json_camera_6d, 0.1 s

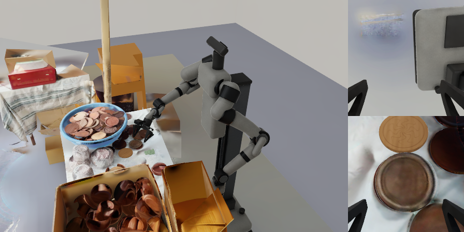R -220 141 1958, -42 90 -7, -80 -34 49, 89. L 233 526 1751, -9 83 55, -24 -55 80, 89. Base. Camera 1256, 0 -83 -56
{"right": {"position": [-0.220, 0.141, 1.958], "rotation": [-0.416, -0.262, -0.871, -0.804, -0.340, 0.487], "gripper": 0.089}, "left": {"position": [0.233, 0.526, 1.751], "rotation": [-0.968, 0.060, -0.244, -0.236, -0.552, 0.800], "gripper": 0.089}, "base": [0.000, 0.000, 0.000]}

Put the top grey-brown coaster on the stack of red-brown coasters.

{"right": {"position": [-0.223, 0.146, 1.958], "rotation": [-0.417, -0.261, -0.871, -0.804, -0.341, 0.487], "gripper": 0.090}, "left": {"position": [0.233, 0.526, 1.751], "rotation": [-0.968, 0.060, -0.245, -0.237, -0.552, 0.800], "gripper": 0.089}, "base": [0.000, 0.000, 0.000]}
